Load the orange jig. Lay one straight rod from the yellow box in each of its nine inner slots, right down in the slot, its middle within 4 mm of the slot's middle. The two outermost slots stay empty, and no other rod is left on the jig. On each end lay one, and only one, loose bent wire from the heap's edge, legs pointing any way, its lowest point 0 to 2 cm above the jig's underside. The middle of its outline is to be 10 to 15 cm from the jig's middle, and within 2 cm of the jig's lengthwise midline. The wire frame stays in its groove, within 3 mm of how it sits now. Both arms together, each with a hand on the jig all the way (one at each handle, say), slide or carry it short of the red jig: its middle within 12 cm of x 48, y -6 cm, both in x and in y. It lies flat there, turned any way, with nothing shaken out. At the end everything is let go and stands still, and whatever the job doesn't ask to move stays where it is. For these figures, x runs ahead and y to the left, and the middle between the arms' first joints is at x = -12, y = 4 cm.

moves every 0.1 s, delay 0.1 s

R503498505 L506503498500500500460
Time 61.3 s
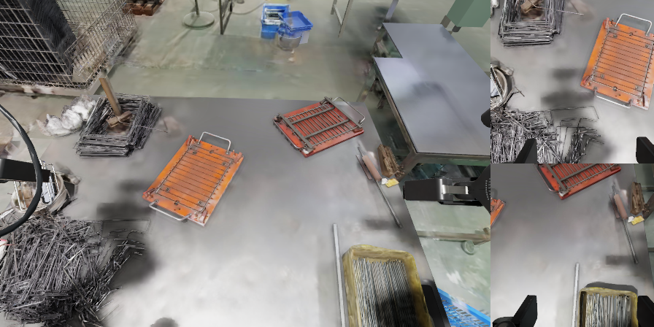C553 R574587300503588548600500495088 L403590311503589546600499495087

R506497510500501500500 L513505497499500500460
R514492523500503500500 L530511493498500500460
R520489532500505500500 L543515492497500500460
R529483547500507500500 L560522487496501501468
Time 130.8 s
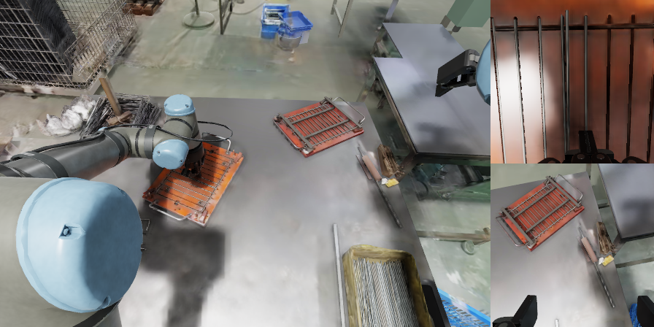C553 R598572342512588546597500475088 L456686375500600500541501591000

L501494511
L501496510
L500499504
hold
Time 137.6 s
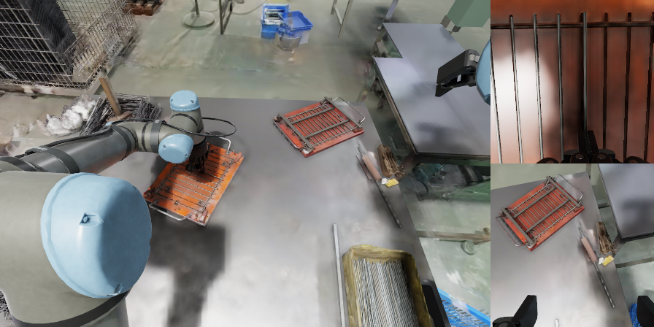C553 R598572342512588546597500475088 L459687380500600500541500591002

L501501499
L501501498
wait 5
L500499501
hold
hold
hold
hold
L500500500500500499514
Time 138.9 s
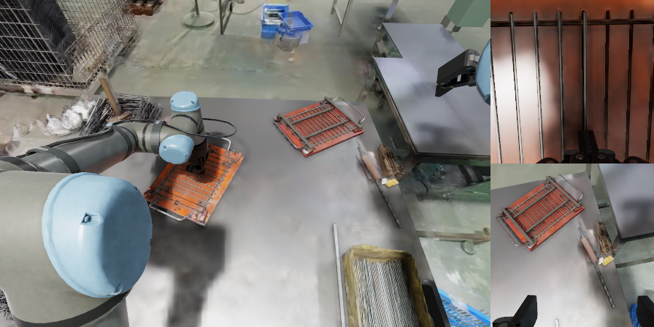C553 R598572342512588546597500475088 L459687379500600500541500591002

hold
hold
L499501500500500500491
L499501499500500500484
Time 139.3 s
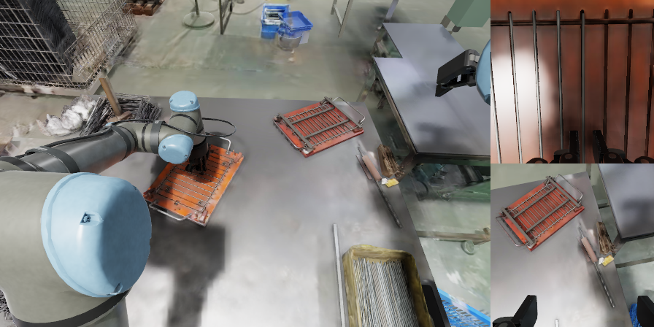C553 R598572342512588546597500475088 L460687379501600500541500591015

L499501500500500500484
L500500499500500500495
L500500500
L500498500
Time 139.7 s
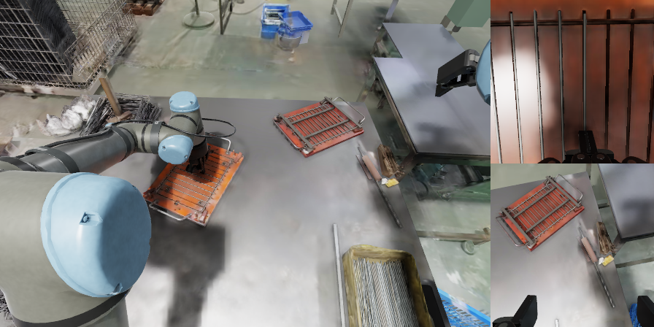C553 R598572342512588546597500475088 L459687379501600500541500591000

L500496500
L500494501
L500494502
L501495507
L501497509
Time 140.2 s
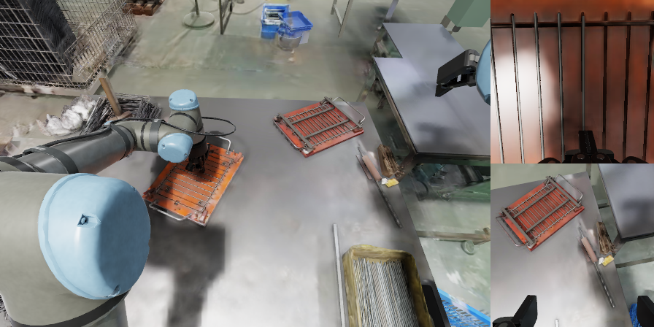C553 R598572342512588546597500475088 L459685380501600500541500591000

L501499508
L500502502
hold
hold
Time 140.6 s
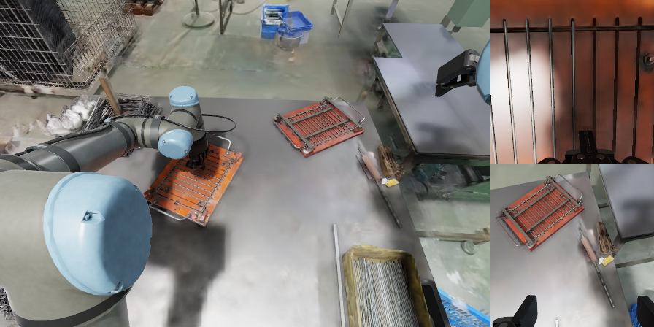C553 R598572342512588546597500475088 L460685382501600500541500591000

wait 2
L500494500
L500487500
L504469497500501500500
L509455493501502500500
L524454480501507500524
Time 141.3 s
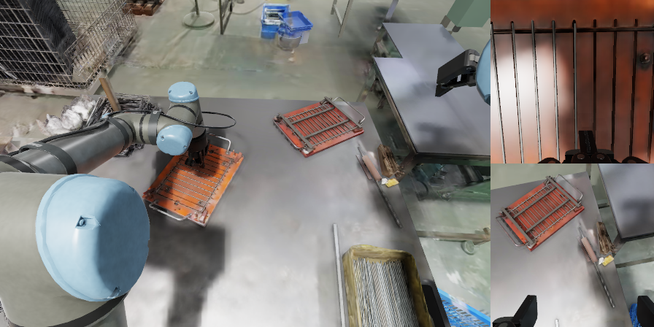C553 R598572342512588546597500475088 L461677380501600500542500591000

L537463469501510500524
L552479455500514500523
L558488449500516501510
L562494445500517501500
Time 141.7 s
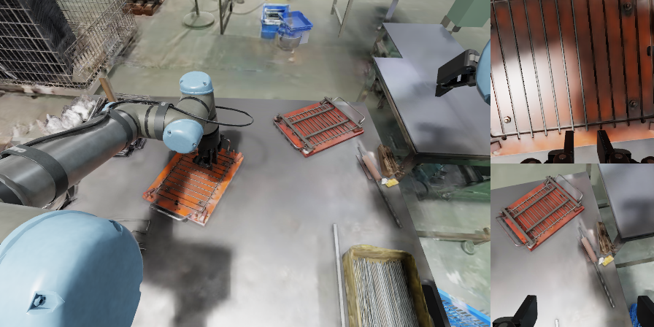C553 R598572342512588546597500475088 L474667370500600500553500585024

L562493447501517500500
L561493447501517500500
L561494447501518500500
L561495446501517500500
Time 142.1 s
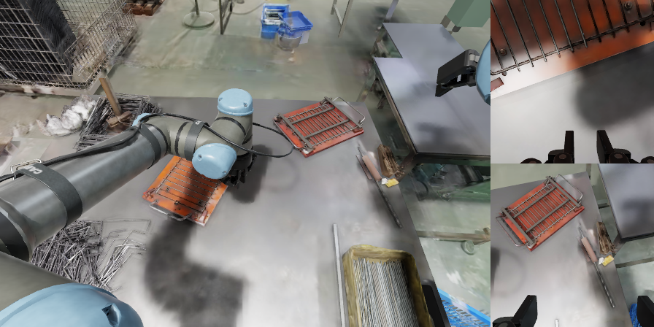C553 R598572342512588546597500475088 L500665348500600501572500569024

L562495446501517500500
L562495446501517500500
L562494446500517500500
L561494446500517500500
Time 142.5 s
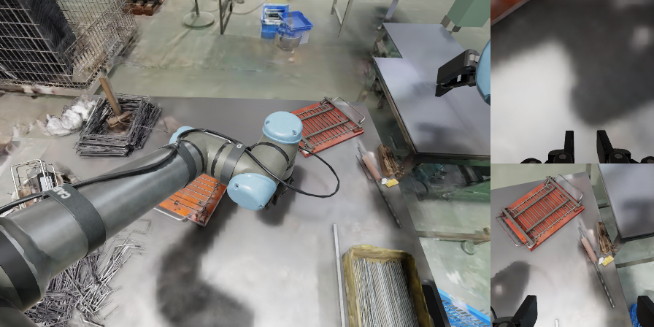C553 R598572342512588546597500475088 L520664332500600501584500555024

L561494447500517500500
L562496446501517500500
L562495447501517500500
L562496446501517501500
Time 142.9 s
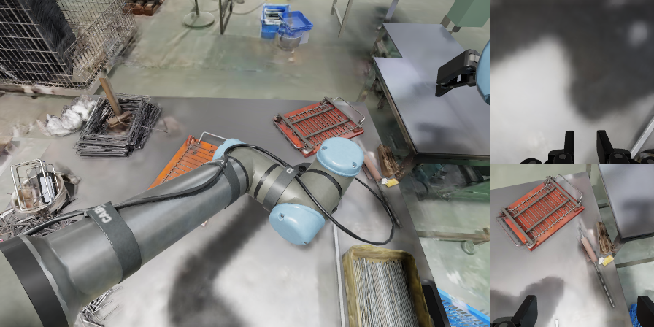C553 R598572342512588546597500475088 L545662311500600502594499533024

L562496446500518501500
L562495446500517500500
L561495446500517500500
L561495446500517500500
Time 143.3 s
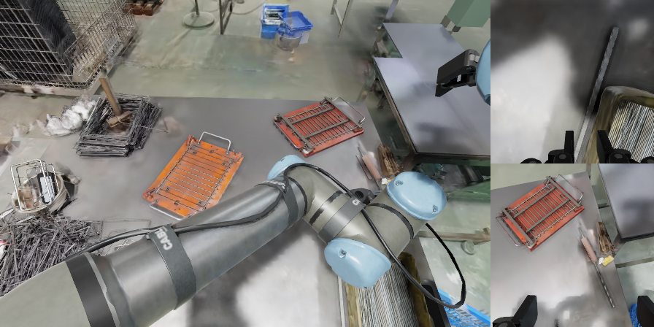C553 R598572342512588546597500475088 L568660292500600502599500512024

L561496446501517500500
L551505455501514500500
L542514463501511500500
L524535479500507501500
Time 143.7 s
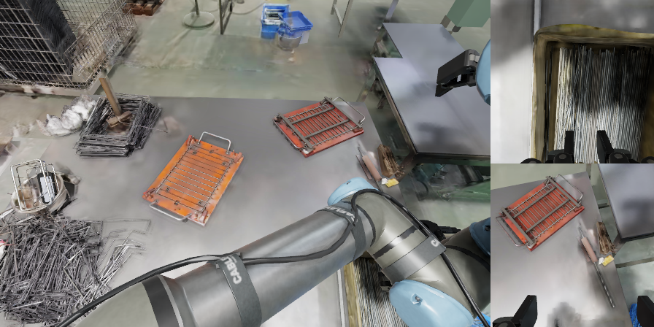C553 R598572342512588546597500475088 L587662276500600503600500494024

L514549488500504500500
L503553497
L501546498
L500530499
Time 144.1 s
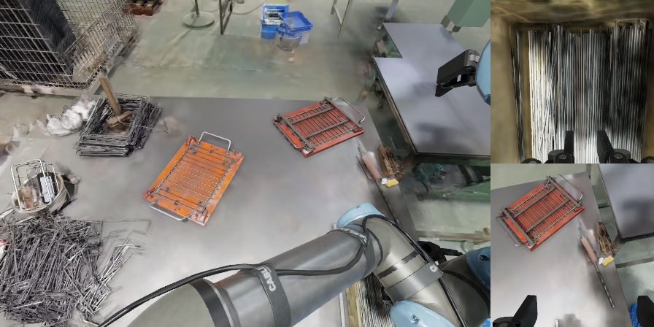C553 R598572342512588546597500475088 L591676274500600503600500490024

L500521499
L500509499
L500505499
hold
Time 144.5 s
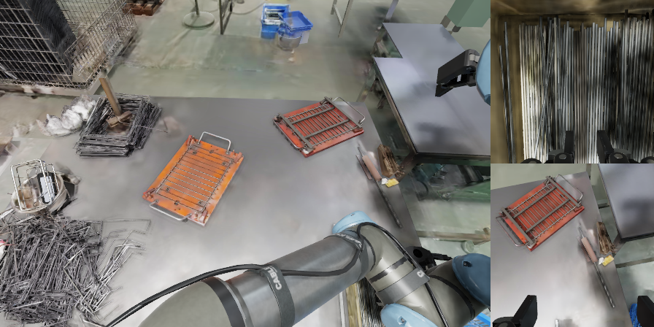C553 R598572342512588546597500475088 L591683274500600503600500490024

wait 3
L499506498500500499494
L499511498499500499494
L498516497499500498495
L498516498
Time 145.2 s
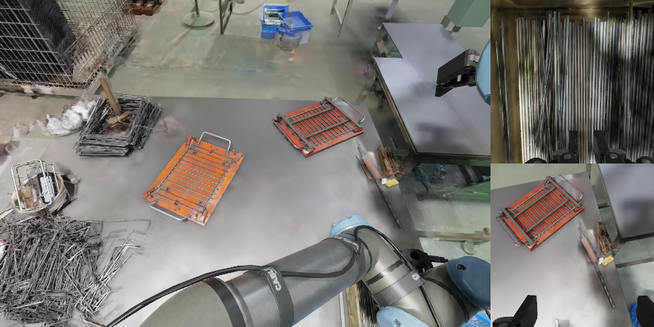C553 R598572342512588546597500475088 L591686273501600503600499490017

L497514499
L499510500500500499500
L500505501
L500503501
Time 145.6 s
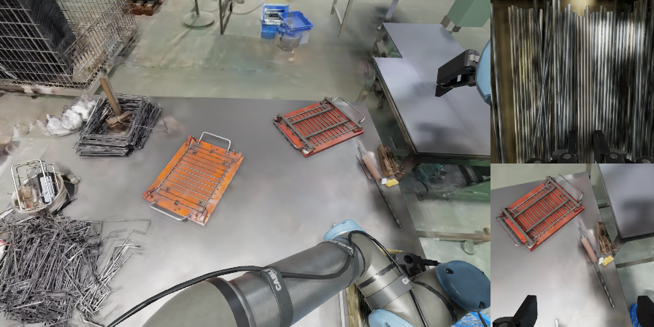C553 R598572342512588546597500475088 L590691272503600502599497490018

hold
L500502501
L499502501
hold
L499502501
L499502501
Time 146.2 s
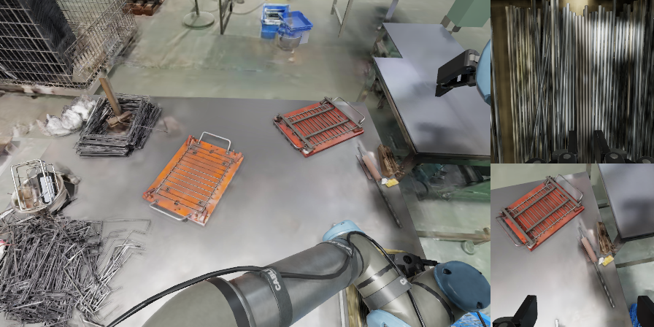C553 R598572342512588546597500475088 L591691272504600503599497490018

L499502501
L499502501
L499502501
L499502501
L499502501
L499502501
L499502501500500500481
L499502501500500500481
L499502501500500500482
L500500500
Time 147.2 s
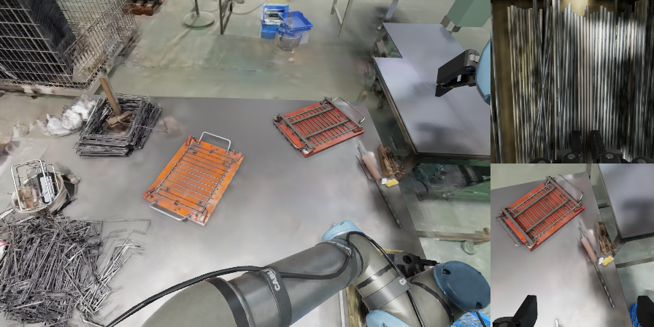C553 R598572342512588546597500475088 L590691272504600503599497490012

L500500500
L498499500
L499499500500500500514
hold
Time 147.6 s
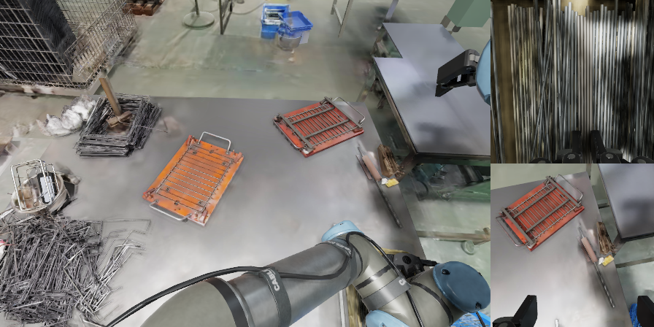C553 R598572342512588546597500475088 L590691272504600503599496490012

hold
L499499500500500500492
L499500500500500501486
L499499501500500500487
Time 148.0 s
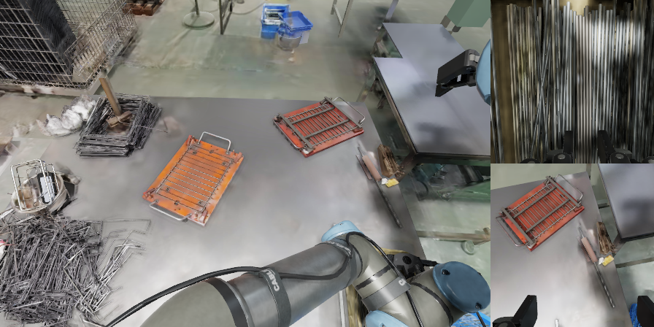C553 R598572342512588546597500475088 L590691272504600502599496490019

L498497501
L499497501
L499497501
L499498501500500501487
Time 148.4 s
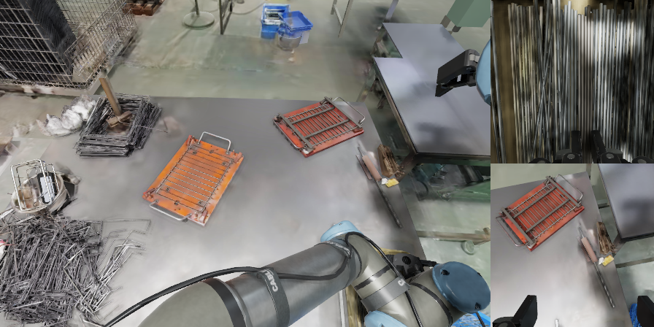C553 R598572342512588546597500475088 L590690272504600502599496490013

L500498501501499501487
L500498501501499501487
hold
hold
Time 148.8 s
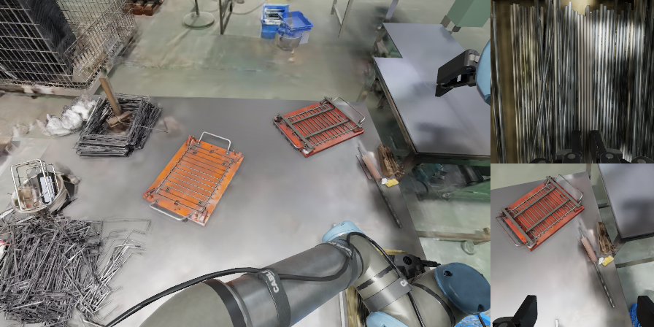C553 R598572342512588546597500475088 L590690271503600503600497490012

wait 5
L500499501
L500498501
L500496500
L500494500
L500494500
L501494500
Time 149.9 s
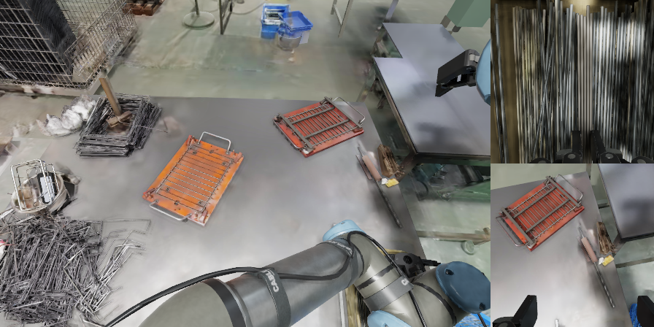C553 R598572342512588546597500475088 L589689272503600503600498491012

L496496501
L491496503500500501490
L483498505501500502490
L479499506501500504490
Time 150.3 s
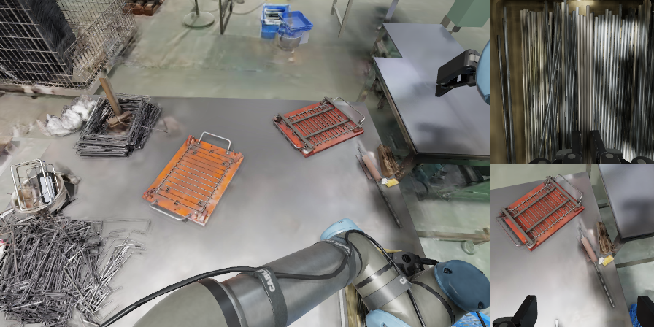C553 R598572342512588546597500475088 L587688272502600503600498491012

L483501504
L491502502
L498503499
hold
